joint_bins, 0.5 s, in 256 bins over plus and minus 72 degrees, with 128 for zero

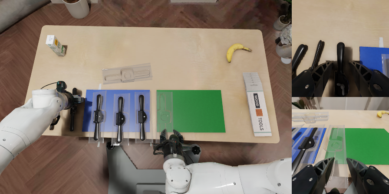R joints -15 -59 -36 -117 102 -27 -74, 387 -54 34, 74 5 -67, 6 -100 -1, 32. L joints 7 -34 27 -69 -118 34 18, 514 405 14, 34 3 -94, 11 -99 0, 42. Camera 293 32 854, 29 3 -96, 7 -100 -1

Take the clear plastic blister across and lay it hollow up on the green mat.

129 127 127 128 127 127 128 147 128 128 128 128 128 128 128 0
